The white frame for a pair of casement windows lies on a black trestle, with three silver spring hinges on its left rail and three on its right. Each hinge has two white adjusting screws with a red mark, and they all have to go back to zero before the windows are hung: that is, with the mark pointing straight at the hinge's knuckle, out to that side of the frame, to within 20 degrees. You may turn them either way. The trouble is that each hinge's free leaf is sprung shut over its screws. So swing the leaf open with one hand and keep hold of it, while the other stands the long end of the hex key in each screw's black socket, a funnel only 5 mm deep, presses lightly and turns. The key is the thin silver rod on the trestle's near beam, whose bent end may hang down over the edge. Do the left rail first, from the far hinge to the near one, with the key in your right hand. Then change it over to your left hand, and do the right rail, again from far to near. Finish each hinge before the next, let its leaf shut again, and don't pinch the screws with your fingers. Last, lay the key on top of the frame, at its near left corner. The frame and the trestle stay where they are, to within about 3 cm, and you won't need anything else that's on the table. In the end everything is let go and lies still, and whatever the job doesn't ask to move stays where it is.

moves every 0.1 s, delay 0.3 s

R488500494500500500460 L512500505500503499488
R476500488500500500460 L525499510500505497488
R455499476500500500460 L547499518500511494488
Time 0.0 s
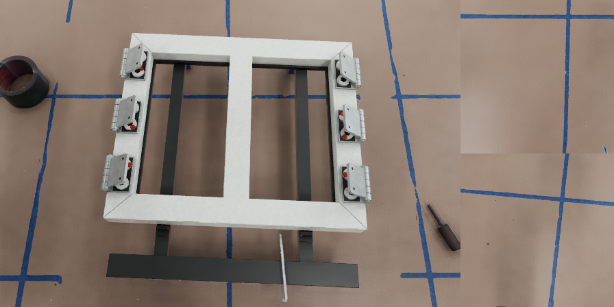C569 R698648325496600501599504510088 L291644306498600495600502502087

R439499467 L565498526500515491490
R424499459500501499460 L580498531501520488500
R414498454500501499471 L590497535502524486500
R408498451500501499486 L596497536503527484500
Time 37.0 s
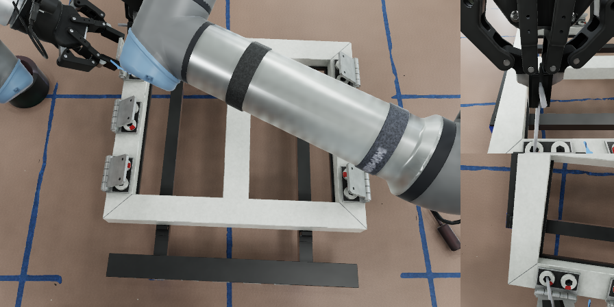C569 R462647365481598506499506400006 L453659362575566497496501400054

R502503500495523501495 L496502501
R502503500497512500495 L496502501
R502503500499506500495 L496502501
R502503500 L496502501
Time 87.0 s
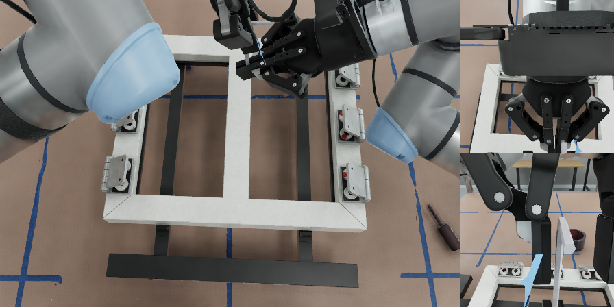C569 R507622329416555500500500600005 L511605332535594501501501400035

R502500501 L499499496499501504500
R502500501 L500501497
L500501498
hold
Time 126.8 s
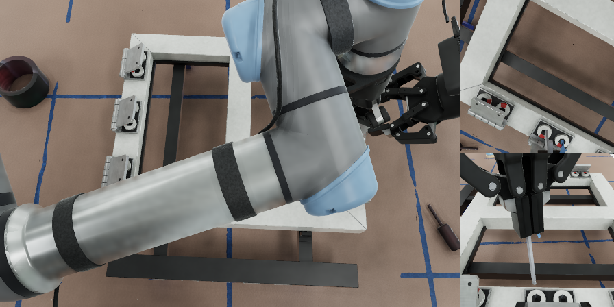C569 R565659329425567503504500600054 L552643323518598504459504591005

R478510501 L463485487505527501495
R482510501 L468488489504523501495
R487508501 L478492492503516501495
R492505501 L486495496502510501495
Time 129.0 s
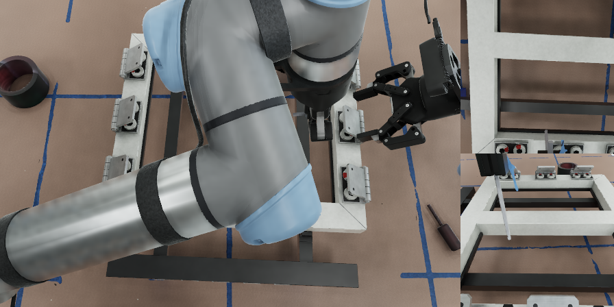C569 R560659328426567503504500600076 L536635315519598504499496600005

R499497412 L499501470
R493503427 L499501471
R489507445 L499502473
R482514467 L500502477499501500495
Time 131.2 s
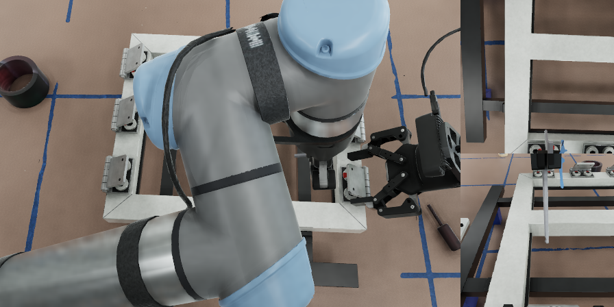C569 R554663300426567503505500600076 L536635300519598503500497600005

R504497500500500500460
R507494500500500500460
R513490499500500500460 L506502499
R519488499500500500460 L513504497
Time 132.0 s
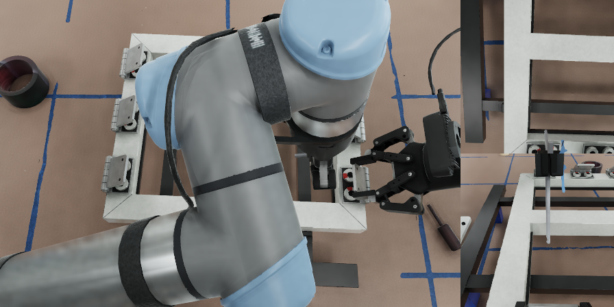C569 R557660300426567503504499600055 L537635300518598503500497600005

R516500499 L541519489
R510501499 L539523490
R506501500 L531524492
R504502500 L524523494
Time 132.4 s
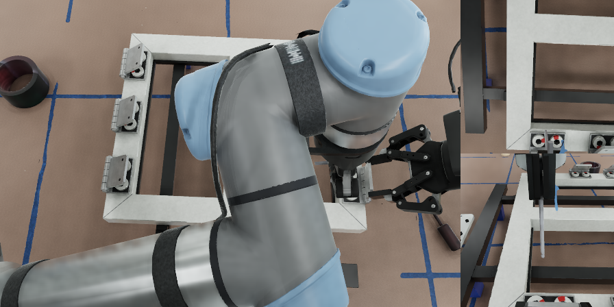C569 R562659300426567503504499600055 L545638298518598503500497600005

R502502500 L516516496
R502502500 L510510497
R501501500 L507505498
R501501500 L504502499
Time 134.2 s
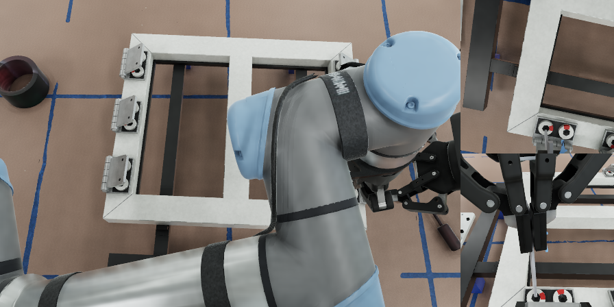C569 R564659300426567503504499600054 L555646295519598503482500598005

R501502500 L499508500
R501502500 L499509500
R501502500 L499509500
R501501500 L500509500
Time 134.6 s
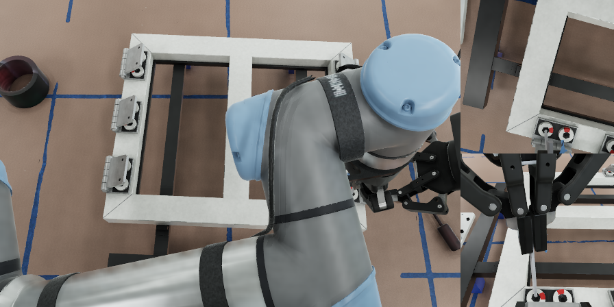C569 R564659300426567503504499600054 L555647295519598503478501598005

L500508501
L500508501501508501495
L499507501503516501495
R501502500 L499506500506535502495
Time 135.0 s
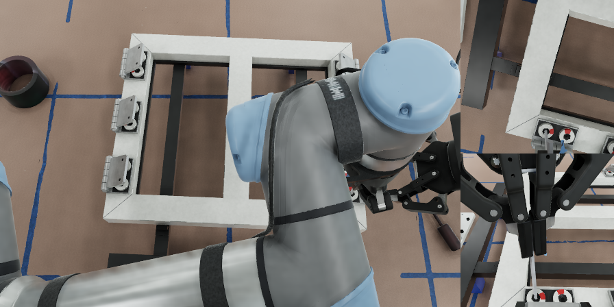C569 R564659300426567503504499600054 L555648295519598504478501598005

R501502500 L498506500510552502495
L497506500512565503495
L497506500514573503495
L497505500515577503495
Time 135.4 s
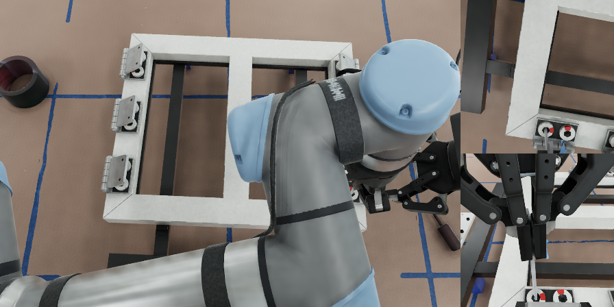C569 R564659300426567503504499600054 L555648295519598504491498600005

L497504500515580504495
L497504500515581504495
L497504500516581504495
L497504500516581504495
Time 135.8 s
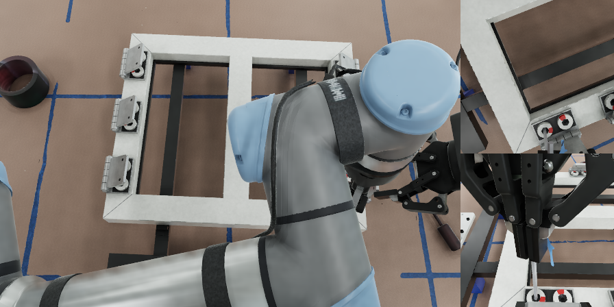C569 R564659300426567503504499600054 L555648295519598503547488587005

L498504500516581503495
L498504500512562503495
L498504500508542502495
L497503500504524502495
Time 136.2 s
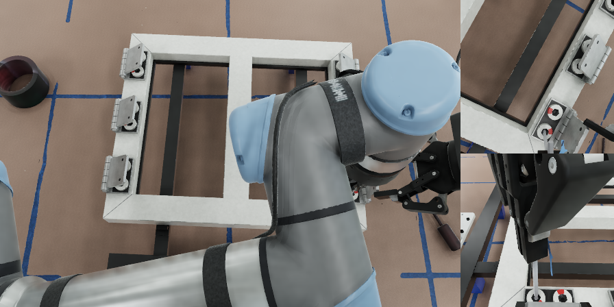C569 R564659300426567503504499600054 L555649295519598503591481536005

L497503500502512501495
L497503500501505501495
L497503500
L498503500
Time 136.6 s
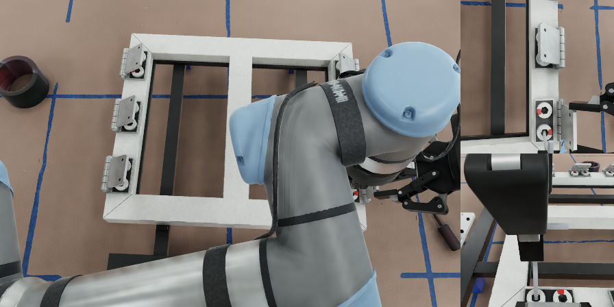C569 R564659300426567503504499600054 L555649295519598503598481496005

L498503500
L498503500
L498503500
L498503500
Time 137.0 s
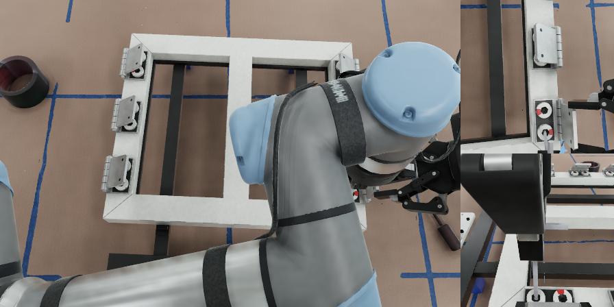C569 R564659300426567503504499600054 L555649295519598503598482491005

L498503500
L497497500
L496491500
L497490505499497500495
L498490510498493500495
L500493519497487500495
L502495526496481499495
L502499527496481500495
L502501525497482499495
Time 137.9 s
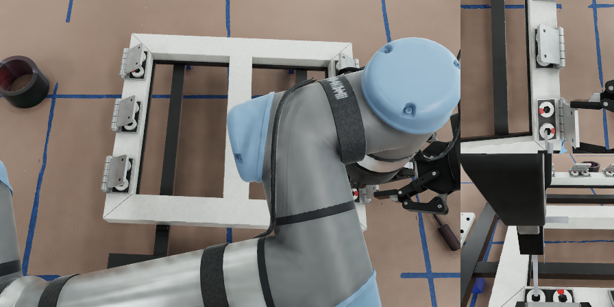C569 R564659300426567503504499600054 L554647296518598503598482493005

L502501519498487499495
L501501513499491499495
L501500508499495500495
L501500505
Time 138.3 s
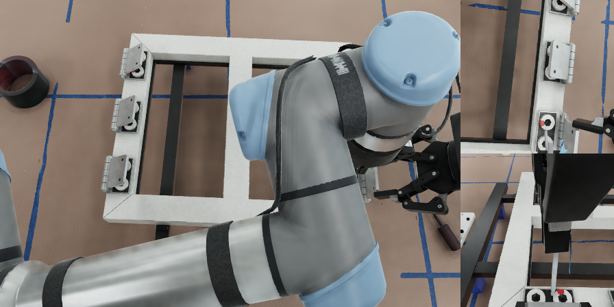C569 R564659300426567503504499600054 L554647301518598503598482508005

L501499503
L500499503
L500499502
hold
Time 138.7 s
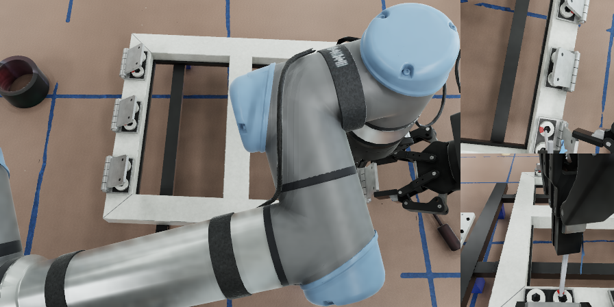C569 R564659300426567503504499600054 L555647303518598503597482514005

hold
hold
hold
hold
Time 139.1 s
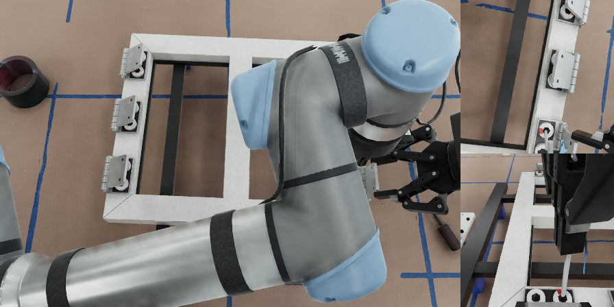C569 R564659300426567503504499600054 L555647304518598503597482514005

L500501499
L501502499
L501504499
L501506499
L502507499
L502507498
L501508498
L501507498
L501507498
L500507498498492500495
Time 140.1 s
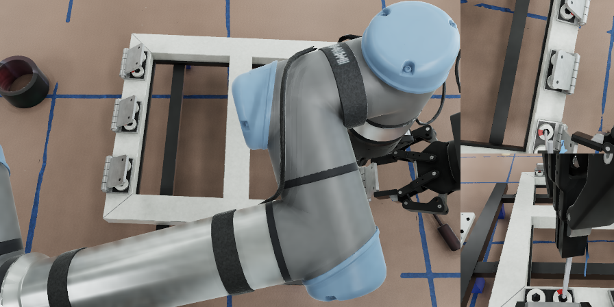C569 R564659300426567503504499600054 L555648304518598503597482514005

L500506498497484499495
L500505498493461499495
L500504498489441498495
L499504498486425498495
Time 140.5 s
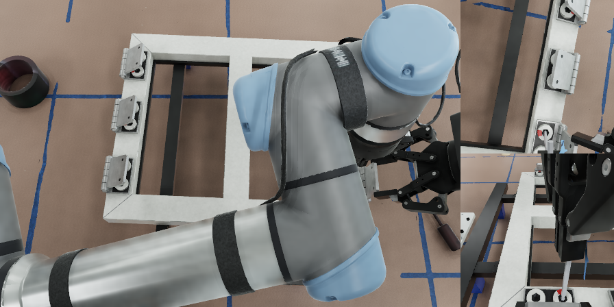C569 R564659300426567503504499600054 L555648304518598503597481515005

L499504498484414497495
L499504498483409497495
L499504498482406497495
L499504498481403497495
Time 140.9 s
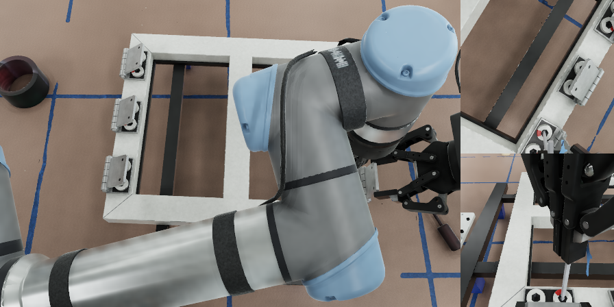C569 R564659300426567503504499600054 L556649304519598503581483555005

L498504498480399497495
L498504498480396497495
L498504499479393497495
L497504499479390497495
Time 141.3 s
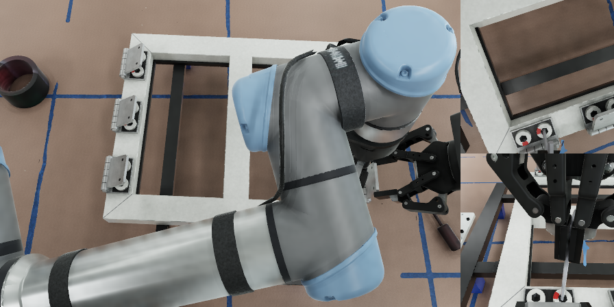C569 R564659300426567503504499600054 L556649304519598504526491596005

L497503499478387497495
L497503499478384497495
L497503499477380496495
L498503499481400497495
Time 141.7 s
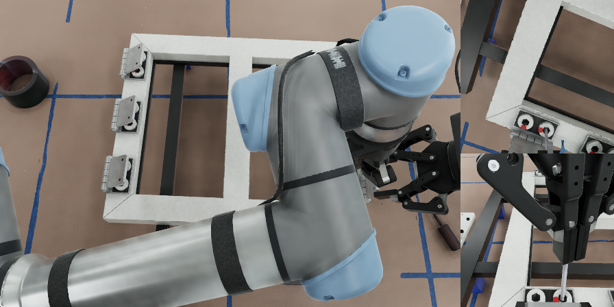C569 R564659300426567503504499600054 L556649304519598503459505591005

L498503499485420498495
L498503498488440498495
L498503498492460499495
L499503498495478499495
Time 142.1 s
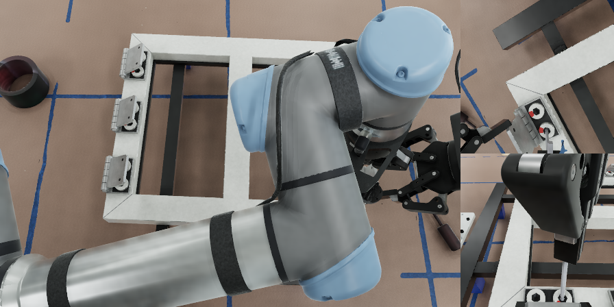C569 R564659300426567503504499600054 L556649304519598503411515542005

L499503498498489500495
L499503498499495500495
L499503498
L499503498
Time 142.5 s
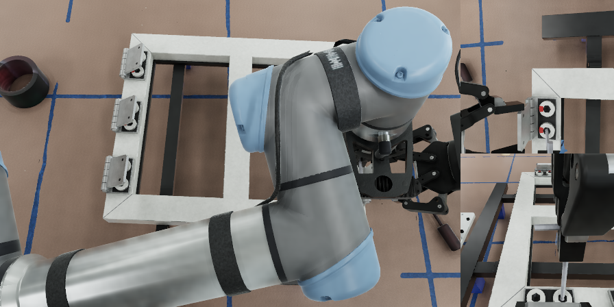C569 R564659300426567503504499600054 L555649305518598503402518503005

L499503498
L499503498
L499502498
L498497497
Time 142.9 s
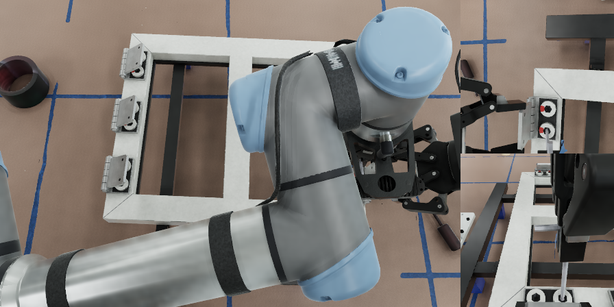C569 R564659300426567503504499600054 L555649305518598504402518499005

L497492497
L492485497502511501495
L487480498504522501495
R498501500 L479472497507539501495
R494501500499501500490 L472466498509553502495
R487501500 L466462495511563502495
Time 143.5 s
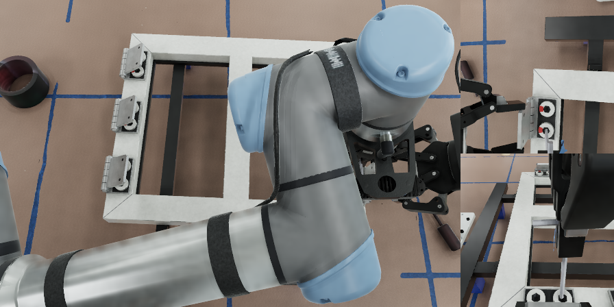C569 R564659300426567503504499600054 L555647304518598504402518502005

R481502501 L463460492513569502495
R476505501 L461459490513572502495
R474508501 L460458488514573502495
R477509501 L465464489512564502495
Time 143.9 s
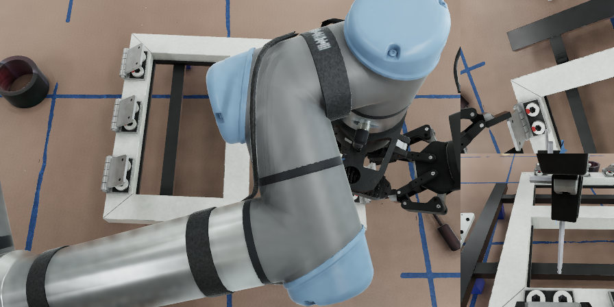C569 R563659300426567503504499600055 L549639303518598503410515541005

R481510501 L470469490510555502495
R486508500 L479479493507538501495
R491505500 L486487496504523501495
R494503500 L492494498502512500495
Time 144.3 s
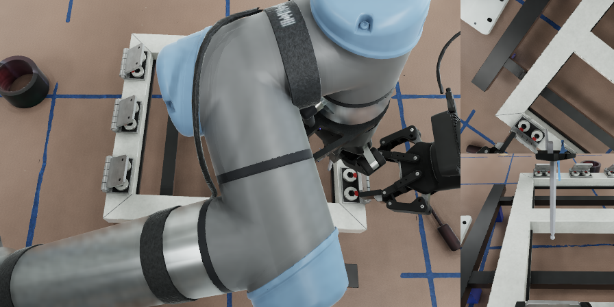C569 R558660300426567504504500600055 L540629301518598503448507585005

R496501500 L495497499501506500495
R497501500 L497499500
R498500500
R498500500
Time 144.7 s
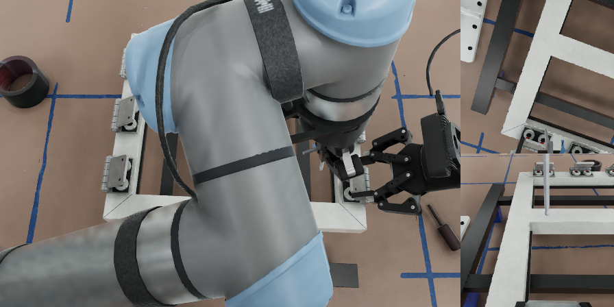C569 R556662300426567504505500600055 L537625299518598503470503595005

R498500500
R498500500
R498500500
R498500500
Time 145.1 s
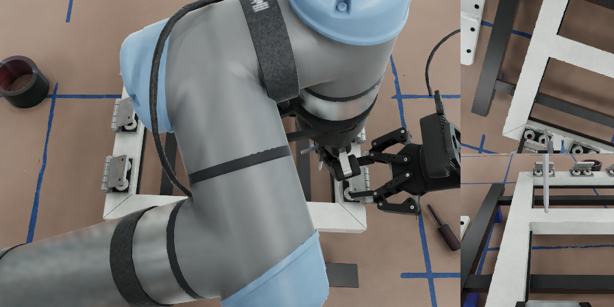C569 R556662300426568504505500600054 L536625299519598503472502596005

R498500500499500501522 L492502499502507498495
R498500500500500501522 L483503498503514496495
R505493500500500501522 L469504496507528493495
R513486499500500501522 L458505495510539490495
R525475499500500501522 L450505494515549488495
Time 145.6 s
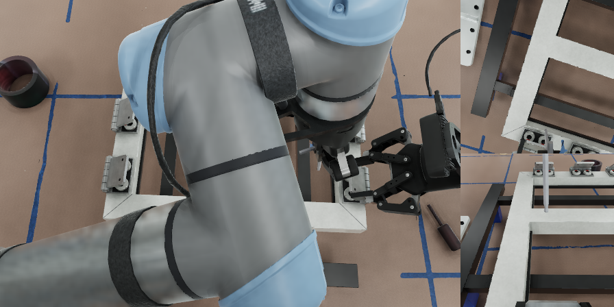C569 R556662300426568504505500600054 L536625299519598503473502596005

R536467499500500500506 L446505493518557486495
R543461499 L445505493522561485495
R547458498 L445505492525564485495
R542462499 L446505492529565485495
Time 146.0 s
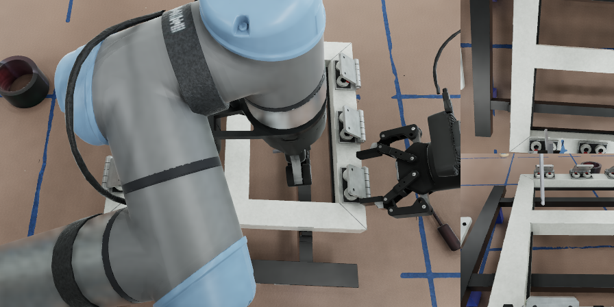C569 R558659300426567503504500600076 L526627298527596503502496600005

R536467499 L447504492532565484495
R525477499 L449504493535564484495
R515485499 L449503493537563484495
R508492500 L450503493540562484495
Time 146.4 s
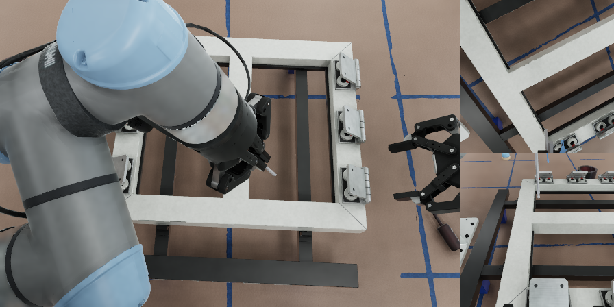C569 R569650300426567503504500600076 L513629297541591504550474583005

R504496500 L450503493542560484495
R502498500 L450503493545558484495
L450503493547557484495
L449504493550555484495
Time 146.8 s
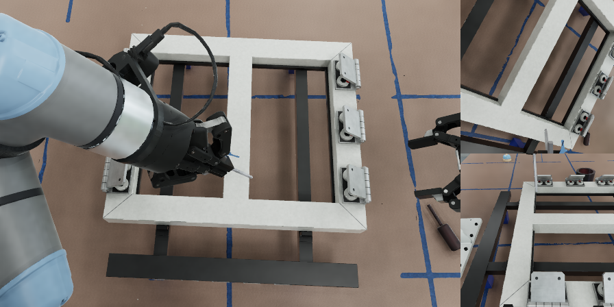C569 R573646299426567503504500600076 L502630295553584504575450543005

L449504493551553484495
L447508493553550485495
L446509493555547485495
L445513493556544485495
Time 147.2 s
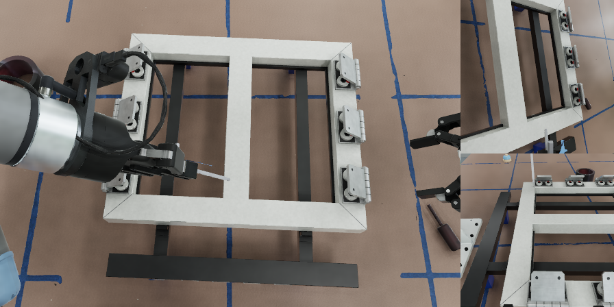C569 R574645299426567503504500600076 L489631294568573505571434475005

L444517493557542485495
L447528493557538485495
L450537493557536486495
L462553495545527489495
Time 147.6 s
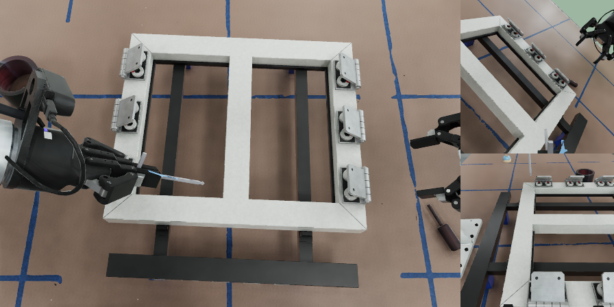C569 R574645299426567503504500600076 L477633292579561505543450424005

L473567495533519492495
L483566496520511495495
L491560497511506497495
L497548498505503498495
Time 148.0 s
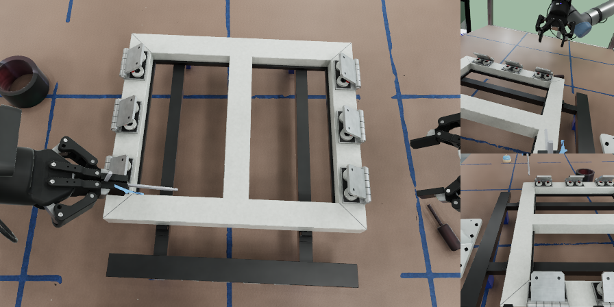C569 R574645299426567503504500600076 L465641291587549505512487402005

L499539498
L498533499
L496531499
L495527499
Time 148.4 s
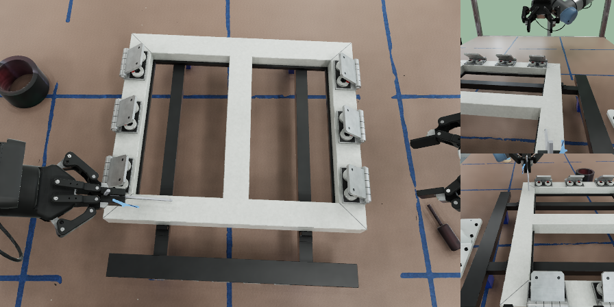C569 R574645299426567503504500600076 L462655290589546505505500400005

L495524499
L496518499
L498512499
L500508499
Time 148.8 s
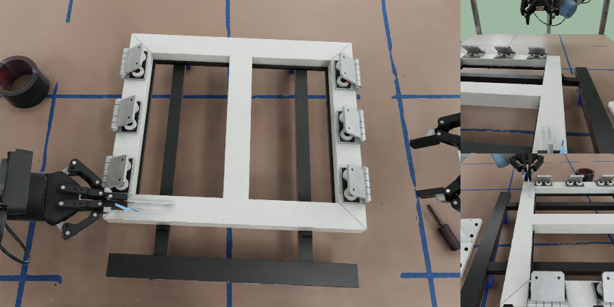C569 R574645299426567503504500600076 L461663290589545505505500400005

L501505499
L501503499
hold
hold
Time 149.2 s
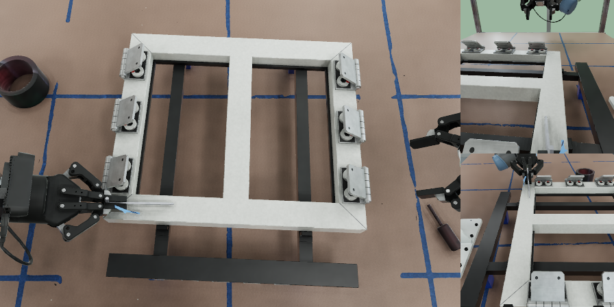C569 R574645299426567503504500600076 L460666290589545505505500400005

hold
hold
hold
hold
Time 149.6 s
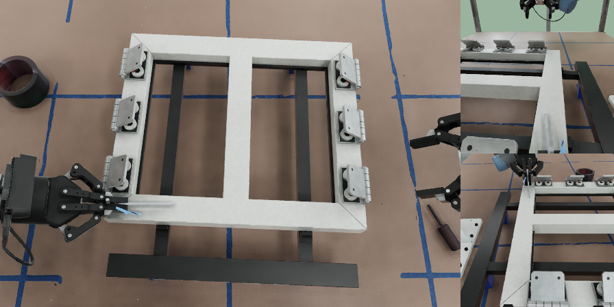C569 R574645299426567503504500600076 L460667290589545504505500400005

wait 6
L500500500500500500514
L500500500500500500511
L500500500500500500511
L500500500500500500511
hold
hold
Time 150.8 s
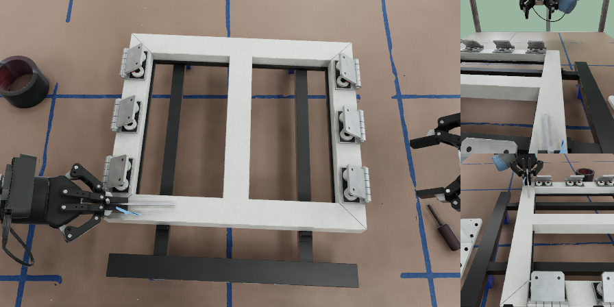C569 R574645299426567503504500600076 L460667290589545504505500400005

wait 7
L500500494
L500500488
L499500480
L499500474
L497498471
